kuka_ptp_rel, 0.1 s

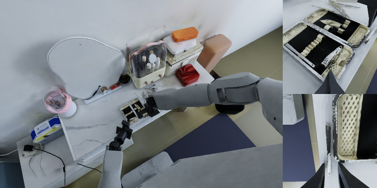R joints -37 -38 89 72 1 -35 39, 439 -196 12, -1 0 -100, 100 -1 -1, 19. L joints -5 9 -27 -65 -6 -7 23, 442 -25 23, 54 -69 -49, -78 -62 0, 0. Torso joints -52. Base. Head -28 62. Camera 181 27 966, 40 -22 -89, -49 -87 0

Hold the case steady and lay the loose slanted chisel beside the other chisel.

R: PTP_REL {A1 0.05, A2 0.09, A3 0.02, A4 -0.19, A5 -0.17, A6 0.09, A7 0.52}
R: GRIP(0.0)
